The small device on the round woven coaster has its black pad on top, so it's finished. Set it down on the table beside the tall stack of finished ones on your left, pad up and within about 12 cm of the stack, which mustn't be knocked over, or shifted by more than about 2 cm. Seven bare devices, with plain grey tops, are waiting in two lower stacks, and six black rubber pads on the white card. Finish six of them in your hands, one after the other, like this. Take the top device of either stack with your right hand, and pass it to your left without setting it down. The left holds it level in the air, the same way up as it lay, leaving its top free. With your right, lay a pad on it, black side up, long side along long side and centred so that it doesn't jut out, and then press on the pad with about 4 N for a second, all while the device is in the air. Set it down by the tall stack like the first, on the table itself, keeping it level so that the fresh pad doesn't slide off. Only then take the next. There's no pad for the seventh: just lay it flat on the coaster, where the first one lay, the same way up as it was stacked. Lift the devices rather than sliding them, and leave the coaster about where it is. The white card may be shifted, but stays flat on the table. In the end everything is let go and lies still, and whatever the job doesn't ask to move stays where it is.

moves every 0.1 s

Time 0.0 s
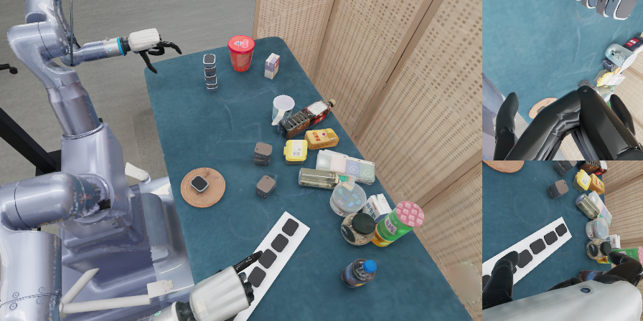C557 R497657284539565565574436520105e434604236 L432666462556578471583449522104e359598461

L503503491501503501478
L506507482502505502478
L509510472503507503491
L510511469503509504500
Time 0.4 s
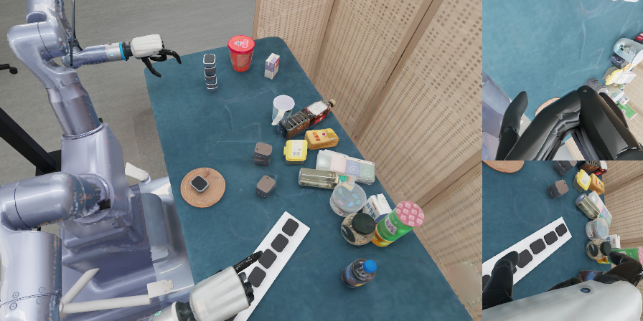C557 R497657284539565565574436520105e434604236 L434669455551581471586451514083e360600461

L510511467503509504500
L510511468503509504500
L510512467502509505500
L511512468503509505500
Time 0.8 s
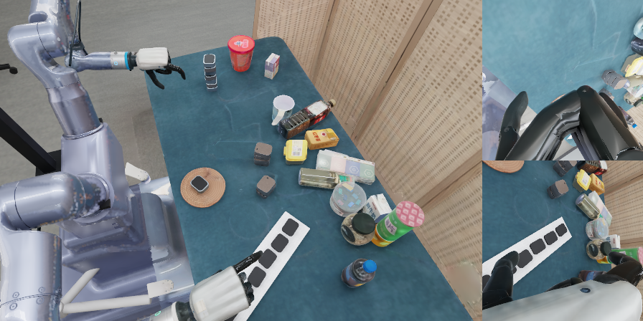C557 R497657284539565565574436520105e434604236 L438673444543585470589455502083e363601462

L510511468503509504500
L510511468503509504500
L510511467503509504500
L510512467503509504500
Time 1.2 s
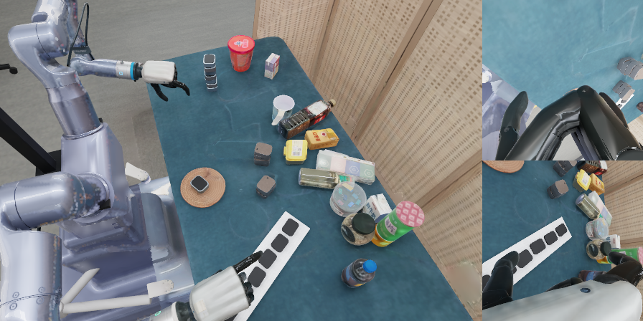C557 R497657284539565565574436520105e434604236 L442678429533589470591462486083e368605463

L510512468503509504500
L510511468503509505500
L510510468503509504500
L510511468503509504500
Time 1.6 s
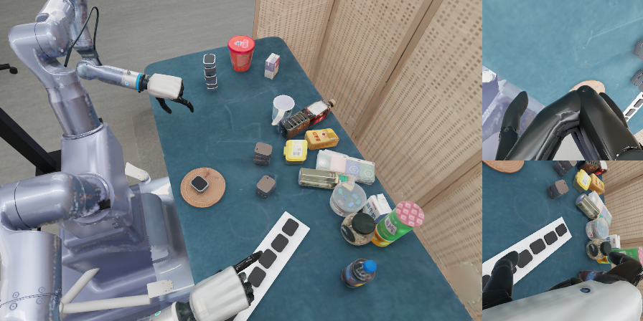C557 R497657284539565565574436520105e434604236 L446683417524593472591468473083e374609464

L510511468503509504500
L511511468503508504500
L510511468503508505500
L510511468502509505500
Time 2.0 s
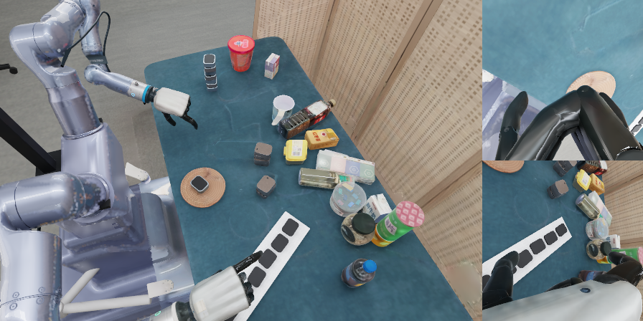C557 R497657284539565565574436520105e434604236 L450688405515596475589476460083e382614463

L510511468503509504500
L510511468503509504500
L509510467502508505500
L509510468503508505500
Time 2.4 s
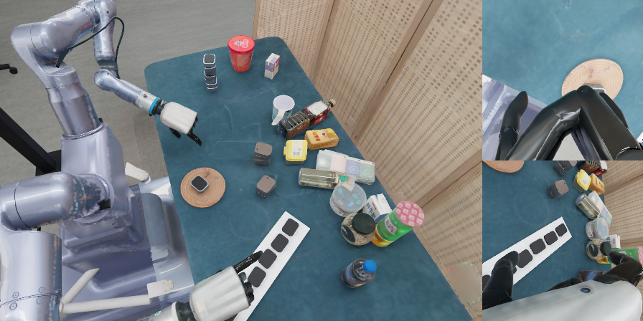C557 R497657284539565565574436520105e434604236 L454692392506598479584484448083e394619461

L509511467503509505500
L510511467503509505500
L510511468503509504500
L509511468503509504500
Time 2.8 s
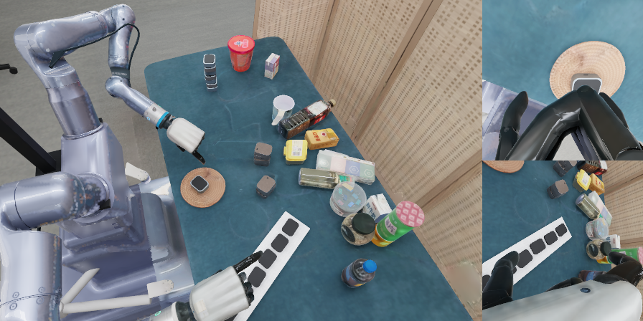C557 R497657284539565565574436520105e434604236 L458697379498599484578491437083e408621455

L509512468504508505500
L509511469504508505500
L505507481502505503500
L504508485501504501500
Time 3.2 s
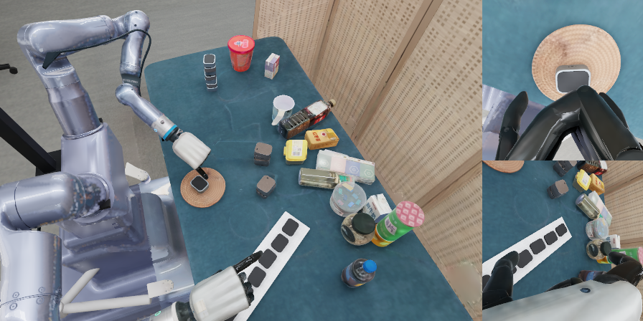C557 R497657284539565565574436520105e434604236 L462701370492599489572498431083e420622447

L504512485501503501500
L504511483501503502500
L502506490
L501506495
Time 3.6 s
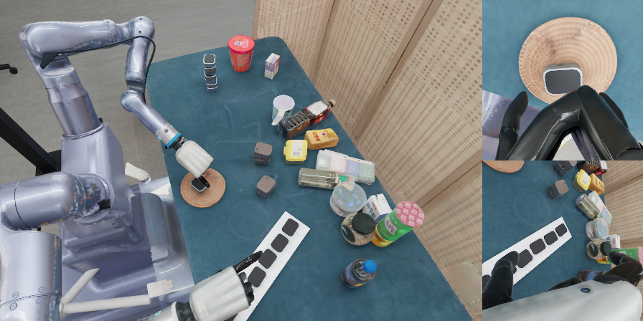C557 R497657284539565565574436520105e434604236 L463704365490599490570500429083e424623443

L500509498
L499510498
L499509498
L499507499
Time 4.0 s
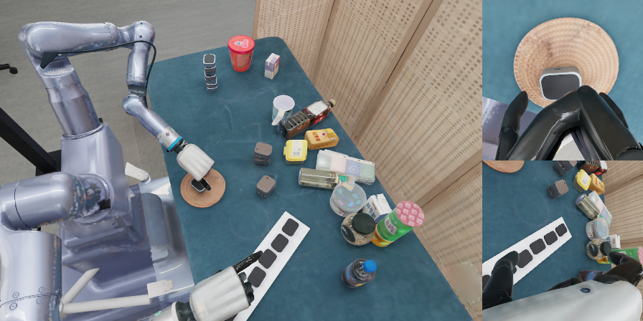C557 R497657284539565565574436520105e434604236 L463707365490599490570500428083e424626442

L499506499
L499507499
L499508499
L499505500
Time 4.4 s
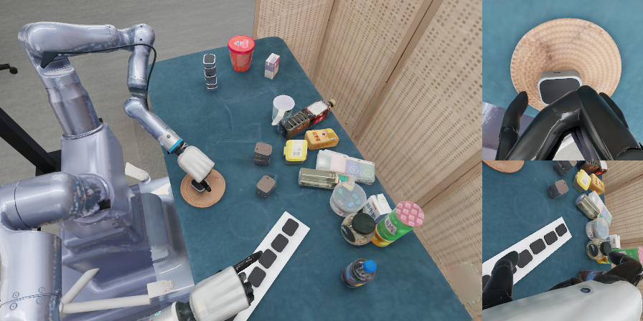C557 R497657284539565565574436520105e434604236 L463710365490599490570500428083e423628441

L499502500
hold
hold
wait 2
R502502507497499499465 L499507500
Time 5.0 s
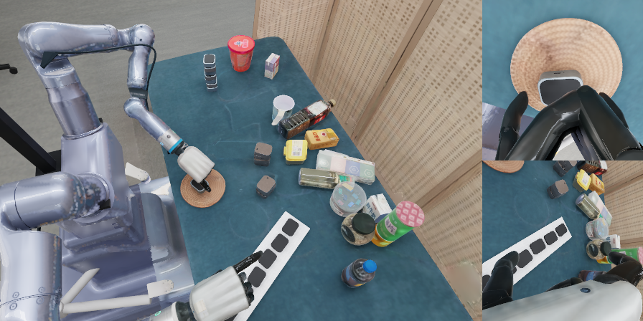C557 R498658284539566565574436521096e435604236 L463711365490599490570500428083e423628441

R504505513494498499465 L499512499
R505507521492496499486 L498514499
R506508524490496499500 L498512499
R507508526490496498500 L499509500
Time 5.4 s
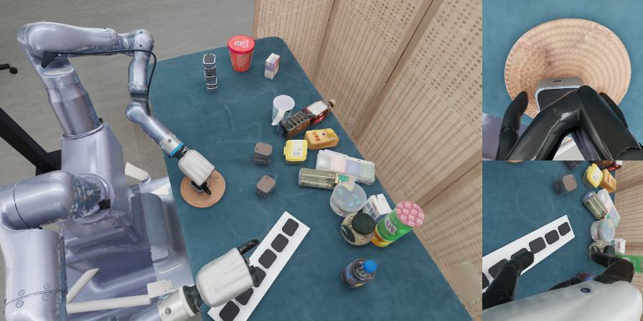C557 R500661292538573557571438532069e438603237 L463716365490599490570500429083e421632440

R507508525490496498500 L499507499
R507508525490496499500 L499504499500501499460
R507509526490496499500 L499502499500501500460
R507509525490496498500 L500500500500500500472
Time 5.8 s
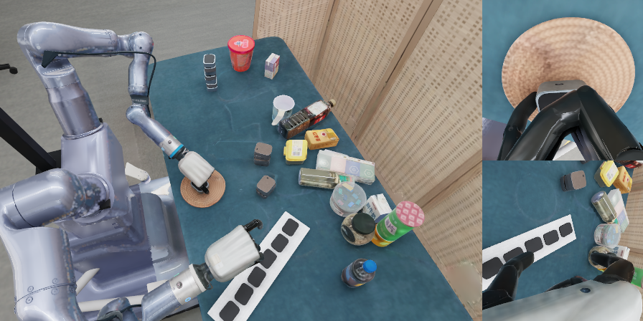C557 R503664302537580547567442546069e444603239 L462717364490599490569500428058e421633440

R506509526490496499500 L500499500500500500475
R506508526490495499500 L501488501500500500475
R507508526490495499500 L501478502500500500475
R507509525489496498500 L507477514500496499490
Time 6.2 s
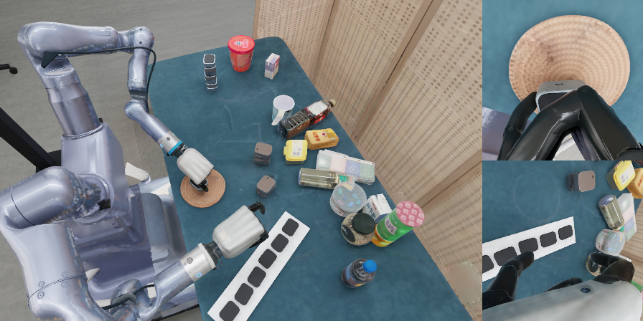C557 R506668312537586536563448559069e449603242 L462712365490599490570500428058e421629442

R507509526490496499500 L509483526500492499490
R506509526490496499500 L510491534500489500490
R506509526490496499500 L509495534500488500490
R505509527490496499500 L510498535500488500490
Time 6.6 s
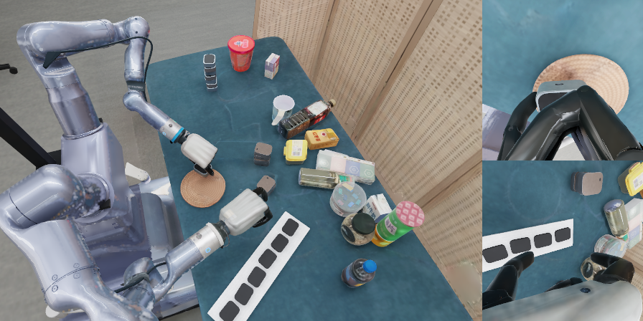C557 R509672322538589523558457570069e456604247 L466709378491599489579500439058e418625447

R506509527490496499500 L510499535500488499490
R505509527491496499500 L511499536501488499490
R504509527490496499500 L510499535500487500490
R503510527490496499500 L510499536500487500490
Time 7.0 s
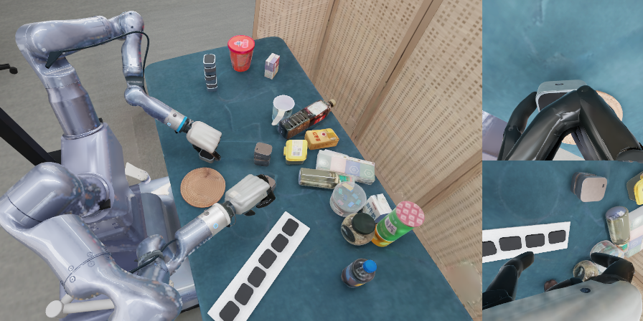C557 R511675332540591511552467579069e463605254 L469709392493599487589500454058e414624451

R503509527490496500500 L510500537501488499490
R503510527490496500500 L511499536501488499490
R502509528490496499500 L510499536500487500490
R501510527490496499500 L510499536500487500490
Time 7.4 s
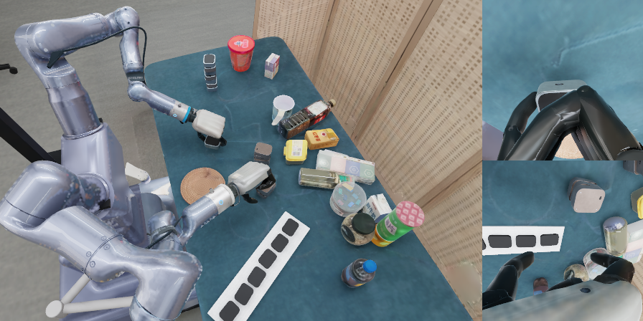C557 R513679342542591499547479586069e470606264 L473709406495599487595501470058e410622454

R502509527490496499500 L510500536500488499490
R502509527490496499500 L510499535500488499490
R500510527490496499500 L509499536501488500490
R500510527489496499500 L510499536500487500490
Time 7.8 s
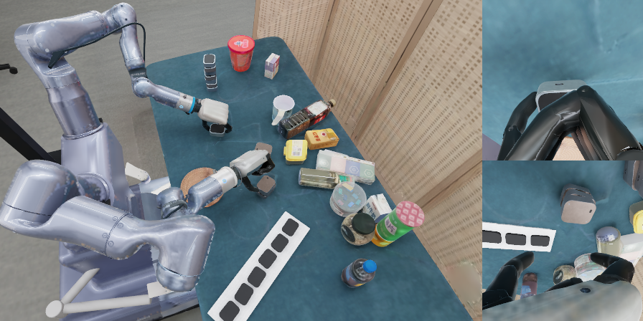C557 R514683353545589487542492591069e476606277 L476710420497599486599501486058e408620455

R500510527489497499500 L510499536500487499490
R500509527493498499500 L509499536501488499490
R499510527497499500500 L509499536500488500490
R500509526 L510499536500487500490
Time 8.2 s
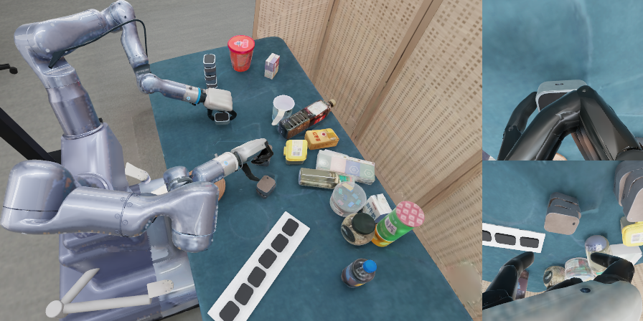C557 R514686362546587481539500592069e479606290 L479710433500599486600500501058e408619456

R500509526 L510499535500488500490
R500510526 L510499533500488499490
R500510527 L510499535500488499490
R499509527 L510499533500488500490
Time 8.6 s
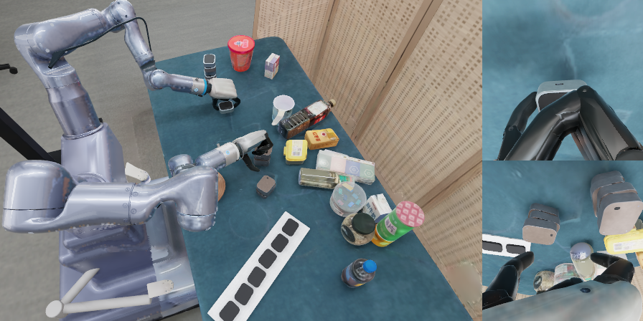C557 R515690374546587480540500592069e479611301 L483710449503599486598500521058e408618456

R499509527 L510499533500489500490
R499510526 L511498533500492500490
R499510525 L510499532500495500490
R499506516 L507499519
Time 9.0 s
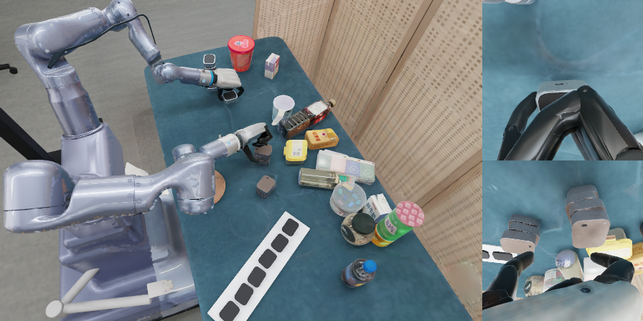C557 R515693383546587481539500592069e477614309 L487710462504599487595501532058e409617456

R498505513 L505503514
R500505512 L506506515
R499505513 L505506518
R499503508 L503503508
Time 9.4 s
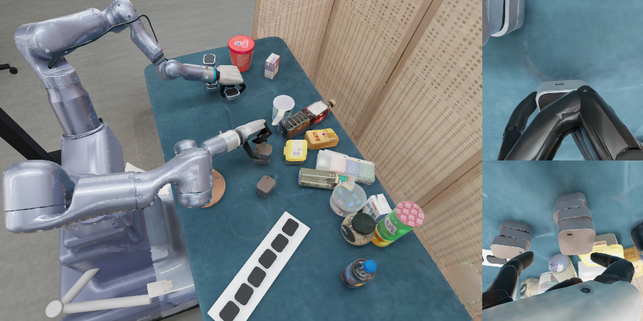C557 R516695387546587481539500592069e476616313 L488712468504599487595500532058e409618456

R499502507 L501506502
R500503507 L501508501
R499503507 L500509501
R499502506 L501507500
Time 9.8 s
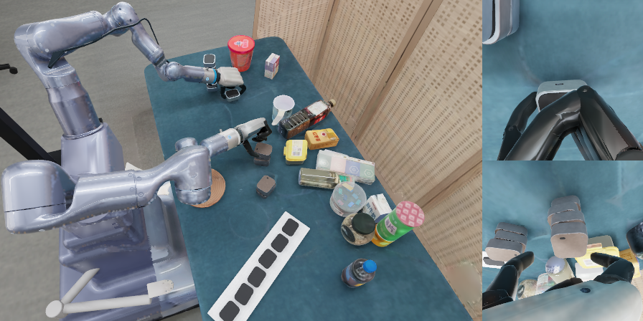C557 R516696390546587480539500592069e475617315 L489715469504599487595500531058e409621455

R499501506 L501506500
R500502505 L500506500
R500503506 L500507500
R499502506 L500507500
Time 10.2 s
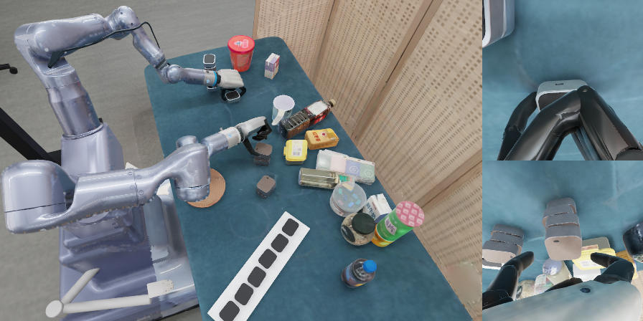C557 R516697392546587480539500592069e474618316 L489718469504599487595500531058e409623454

R498501504 L500503500
hold
hold
hold
hold
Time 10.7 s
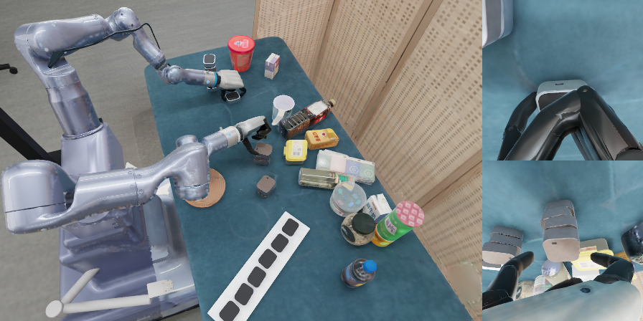C557 R516697392546587481539500592069e474618317 L489719469504599487595500531058e409624454

R500504500 L500500500500500500523
R500509500 L500501500500500500523
R499512500 L500490500500500500517
R499513499 L500480500500500500505
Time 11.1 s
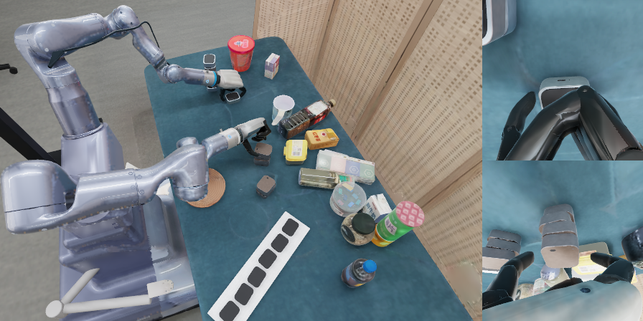C557 R516700393546587481539500592069e473620318 L488716469504599486595501531067e409622455

R499511499 L501473495
R499509499 L501472487
R499507499 L501477476498505499500
R500506499 L500482473496509498500
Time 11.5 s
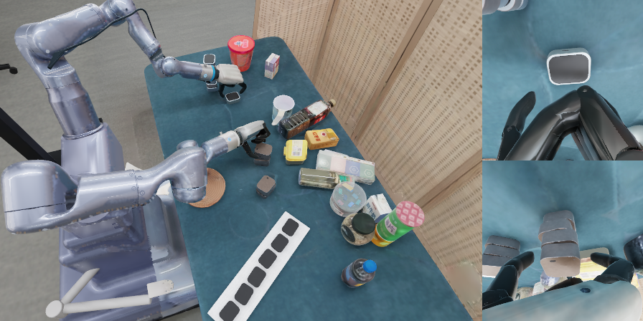C557 R515703393546587481539500592069e472623318 L489706462504599485596500527067e408613457

R500504499500500500460 L499488469495513497500
R500502499500500500460 L499491468494514497500
R500501499500500500483 L499492467494514498500
R500500499500500500487 L500492467494515498500
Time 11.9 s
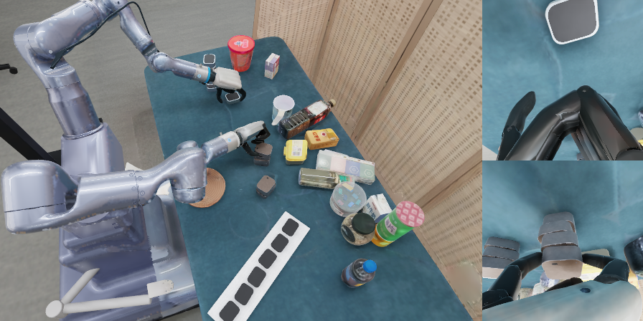C557 R515704393546587481539500592045e472623318 L488703448504597475600498508067e403611460

R499491498500500500487 L500493466493515499500
R499481498500500500487 L499493467494515499500
R492478493500495499490 L499492466494516500500
R482481489500489499490 L498493466493516500500
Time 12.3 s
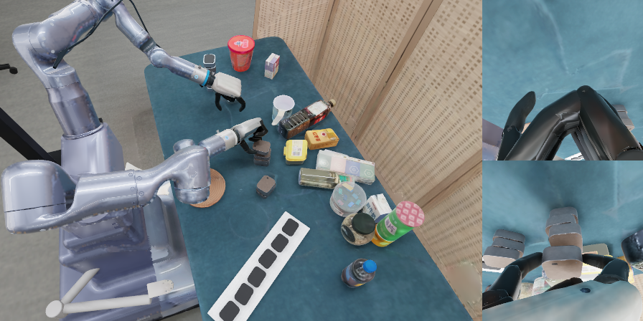C557 R511698391547587483534500594045e475618314 L488699434499593464599497487067e397613461

R476490483500486500490 L499493467494515501500
R477493483500486499490 L498495468494515501500
R475496482500485499490 L499494466493516502500e470558486
R473497483500484500490 L496496471495515503500
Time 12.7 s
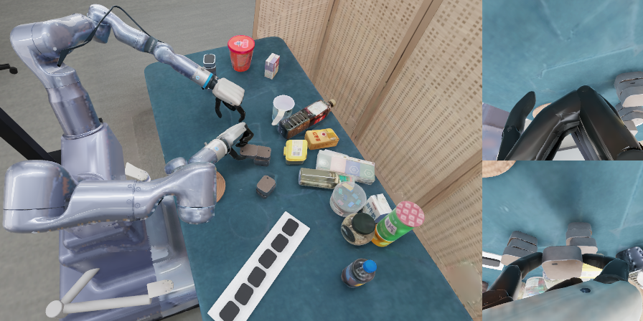C557 R500696384549587493513500599045e478614303 L488697421488590458594496466067e389627459

R474497483500484499490 L495494466493515504500
R474497483500485499490 L496494464492515504500
R473497483500485499490 L495494463492515504500
R473497483500484499490 L494494462492515505500
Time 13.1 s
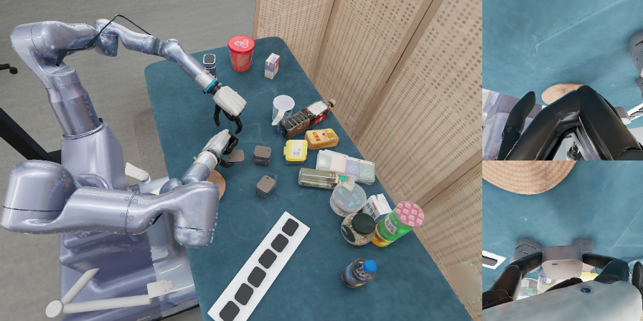C557 R489695378549587504492500600045e479611292 L485695408474585454585497447067e393634454

R473497483500484499490 L493495463493515505500
R473498483500484499490 L492495463494515505500
R472498484500484499490 L489497464495515506500
R472497484500484499490 L489497465495515505500
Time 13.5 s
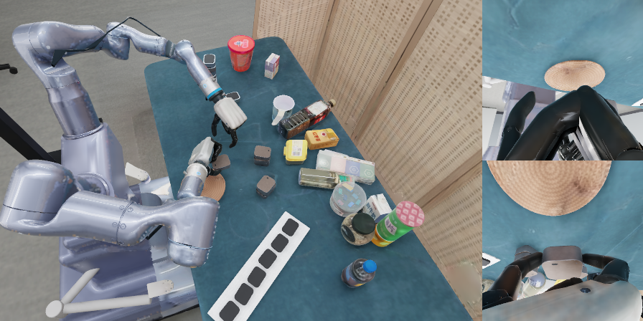C557 R477695371547587515470499595045e478607284 L482694394458579455573499431067e403635451

R471497487500484499490 L487498466496515505496
R471497489500484498490 L486498466496515505500
R482497494500491499490 L491499479498509503500
R485497500500494499490 L490499483498505502500
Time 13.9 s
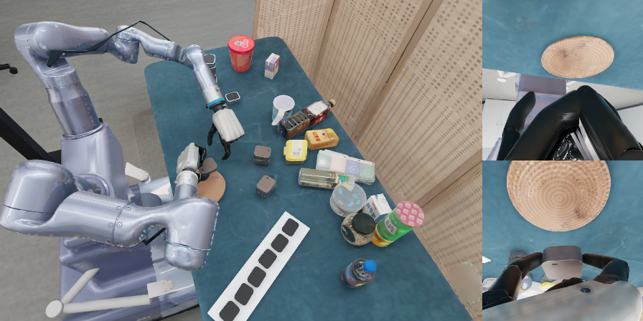C557 R468694367544587522454500589045e478605283 L477694384447574459561500421067e410635447

R483497502501494499490 L488500484499503502500
R481498501501494500490 L487500482499503501500
R488498501500497500490 L494501491
R494498504 L495501494
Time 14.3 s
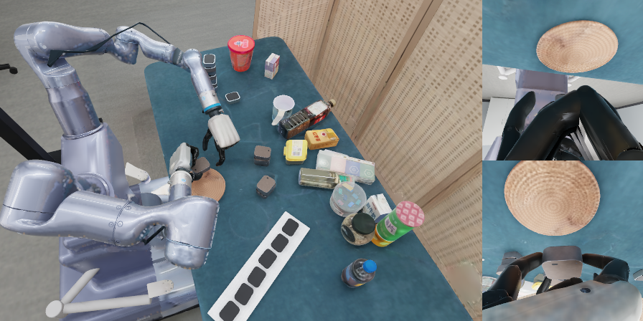C557 R462694367544586525449501586045e478605283 L473694379445573460558500419067e409635447

R496499506 L493501494
R496499507 L491501494
R496498506 L494501496
R497498505 L495500497
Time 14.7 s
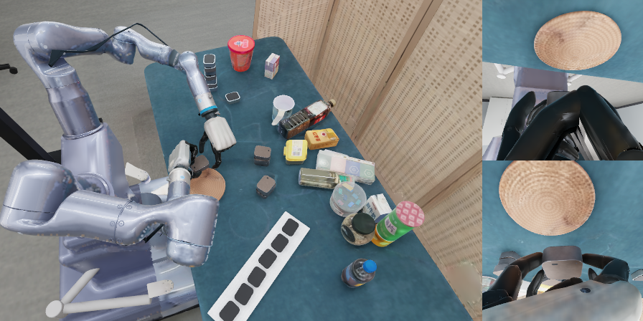C557 R462694369544587525450501586045e478605284 L471694376445573460558500419067e407636448

R500499504 L495500497
R502499505 L495501496
R505498505 L495501496
R503498504 L496500497
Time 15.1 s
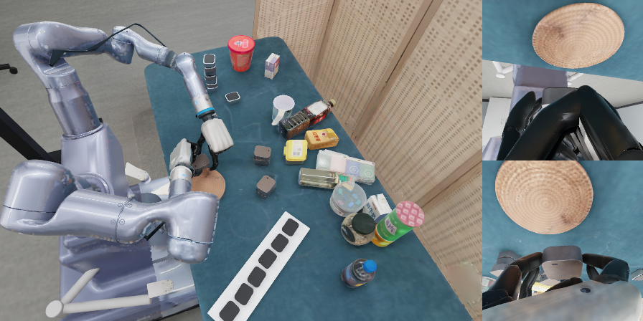C557 R462694371543587525450500586045e478605285 L468694375445573460558500419067e405636449

R502499502 L499500499
hold
hold
hold
hold
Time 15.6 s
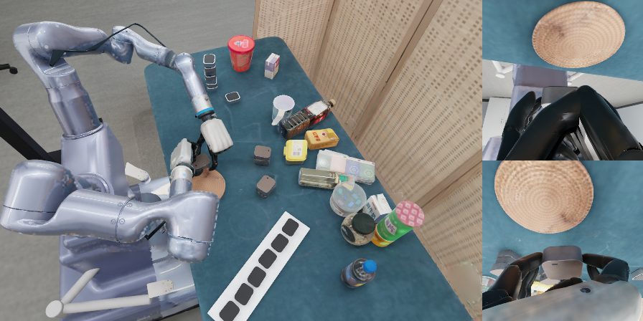C557 R463694371543587525449500586045e479605285 L468694375445573460558500419067e405636449

L500500500500500500460
L499500500500500500460
L500500500500500500487
L500499500500500500487
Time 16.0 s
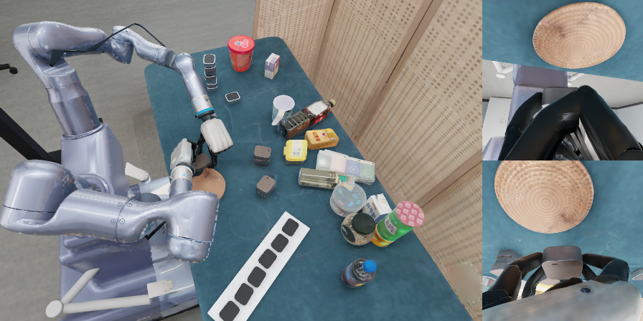C557 R463694371543587525449500586046e478605285 L468694375445573460558500419046e405636449

R499499501501500500521 L500499500500500500487
R499499500500500500521
R493495493500500500511 L505500503
R488493485 L510500506
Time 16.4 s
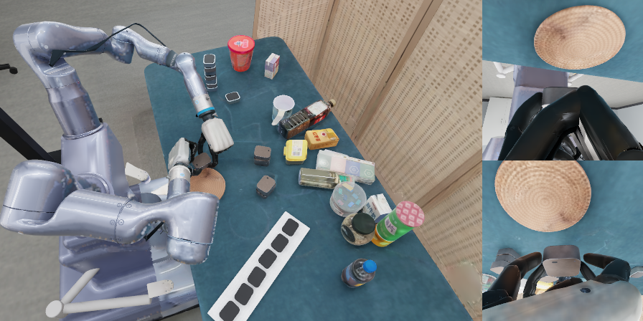C557 R461692370544586526449500586051e478605284 L469694376445573460559500419046e406636449

R497496478502505503500 L513499507
R509498475504510505500 L512498506
R516501474506514506500 L511499504
R518502476507516507500 L510499502
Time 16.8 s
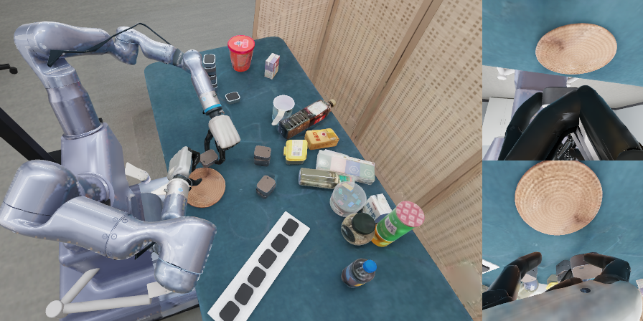C557 R464691361541587526462490592051e475607274 L474695379445573460559500419046e409635447

R518504477508517507500 L508499500499498500490
R517503478508517507500 L507499500500494500490
R517503478508517508500 L506499501500490500490
R517503479508517508500 L505501503501488500490
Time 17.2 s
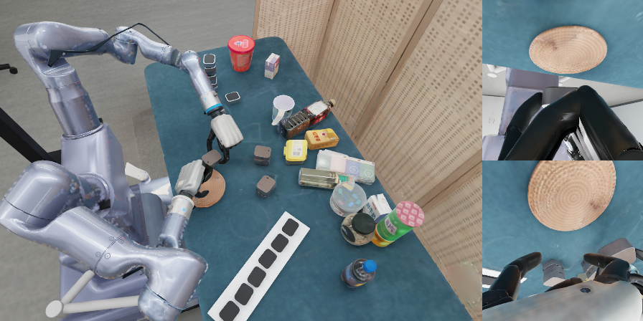C557 R471692352538589527487476596051e469614265 L477694378449573454567500425046e408635448

R517503478508517507500 L506502504501487500490
R517503478508517507500 L506502503501487499490
R517503478508517507500 L506502504501487499490
R518503479508517508500 L506502503501487499490
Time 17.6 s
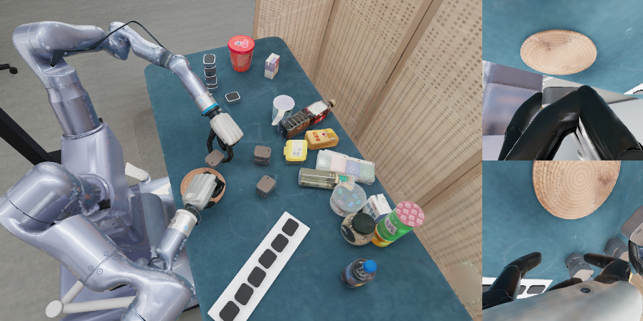C557 R478692344535589529513465593051e463620258 L479694378458572445580501439046e404632452

R518503479508517508500 L507501503501487499490
R518503478508517507500 L506501503501487498490
R518504478508517507500 L507501503502488497490
R518504478507517507500 L507500503503489497490
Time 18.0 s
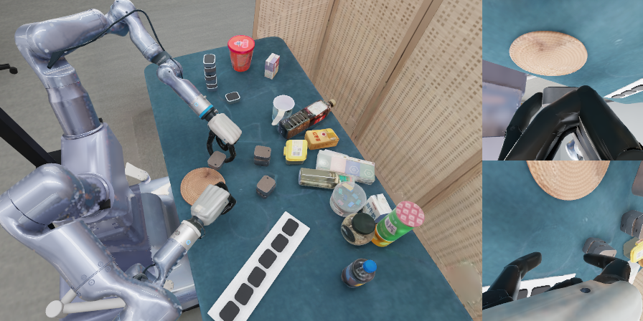C557 R486693335533589531538457582051e457625254 L480695378469573439589500454046e412617455

R518503478507517508500 L510498505501485499490
R518503478508517508500 L509499503500485500490
R518503478508517507500 L506500501500486500490
R517504478508517507500 L506500501500486500490
